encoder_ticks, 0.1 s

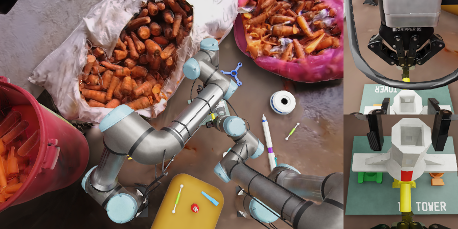R joints -44 -86 -142 -28 82 -148, 395 -130 63, 26 7 -96, 23 -97 0, 0. L joints 49 -54 73 -87 -119 -48, 477 -110 124, -56 -15 -81, -23 97 -2, 52. Camera 139 92 1265, 24 0 -97, 0 -100 0
1553,1067,432,1726,2979,367,0,2609,1435,2881,1054,697,1504,52

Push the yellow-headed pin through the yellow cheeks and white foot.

1562,1093,424,1708,2976,376,0,2615,1438,2857,1076,699,1509,53
